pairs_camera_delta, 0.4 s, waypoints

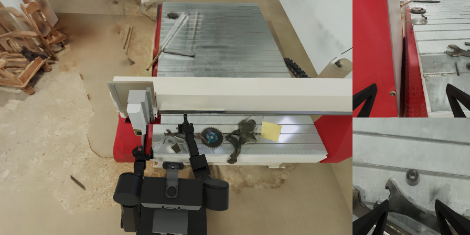R 66 76 1481, -10 -6 99, 99 -9 10, 65. L -231 221 1374, 5 -59 81, 100 6 -2, 99. Camera 1351, 1 -55 -83

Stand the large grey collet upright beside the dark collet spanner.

R: position x=-2 y=-10 z=+7 rotation rx=-1.9 ry=+0.5 rz=-0.2 grip=+1 | L: position x=-2 y=+0 z=+0
